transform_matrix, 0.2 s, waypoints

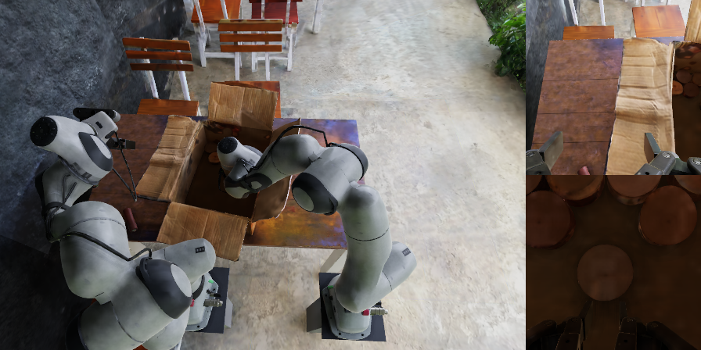R 456 166 28, 13 -1 -99, -16 -99 -1, 32. L 379 526 389, 49 -1 -87, -2 -100 0, 87. Camera -188 20 1242, 49 2 -87, 5 -100 0
right matrix: 0.977 -0.163 0.134 0.456 -0.163 -0.987 -0.015 0.166 0.135 -0.007 -0.991 0.028; gripper: 0.032
left matrix: 0.870 -0.023 0.493 0.379 -0.019 -1.000 -0.012 0.526 0.493 0.001 -0.870 0.389; gripper: 0.087

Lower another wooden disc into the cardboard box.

right matrix: 0.978 -0.161 0.134 0.456 -0.159 -0.987 -0.021 0.167 0.136 -0.001 -0.991 0.027
left matrix: 0.870 -0.019 0.493 0.380 -0.018 -1.000 -0.006 0.526 0.493 -0.004 -0.870 0.390; gripper: 0.088
